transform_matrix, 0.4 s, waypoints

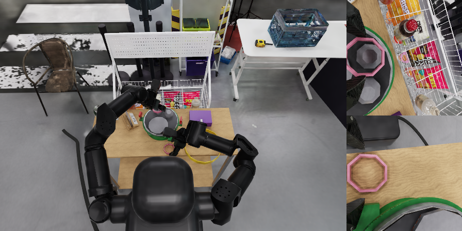R 413 -31 115, 6 41 -91, 99 -16 0, 84. L 632 49 252, 40 -14 -91, -33 -95 0, 67. Camera -147 -31 1361, 54 -1 -84, -2 -100 1
right matrix: 0.143 0.988 0.064 0.413 0.897 -0.157 0.414 -0.031 0.419 -0.002 -0.908 0.115; gripper: 0.084
left matrix: 0.856 -0.326 0.400 0.632 -0.296 -0.945 -0.137 0.049 0.423 -0.001 -0.906 0.252; gripper: 0.067

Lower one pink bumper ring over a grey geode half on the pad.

right matrix: 0.142 0.988 0.064 0.412 0.897 -0.156 0.415 -0.026 0.420 -0.002 -0.908 0.109; gripper: 0.083
left matrix: 0.854 -0.335 0.398 0.642 -0.304 -0.942 -0.140 0.046 0.422 -0.001 -0.907 0.252; gripper: 0.061
